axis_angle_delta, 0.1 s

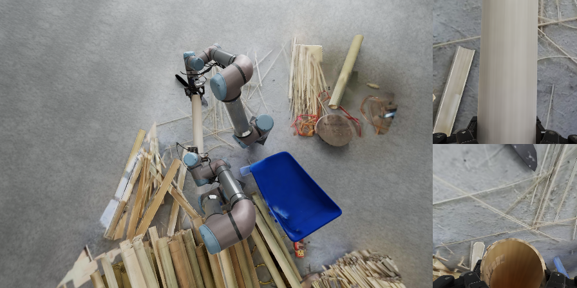R 495 -237 219, -41 62 -67, -87 -49 7, 67. L 278 147 220, -3 -9 -100, -87 -49 7, 66. Camera 116 208 1648, 7 -15 -99, -90 -44 0

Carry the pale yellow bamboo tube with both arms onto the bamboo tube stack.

right position: 0.7 11.3 2.1; rotation: 0.75 0.20 0.63 4.6; gripper: 2.8
left position: -1.5 10.0 2.1; rotation: 0.85 0.34 0.41 6.4; gripper: 2.6
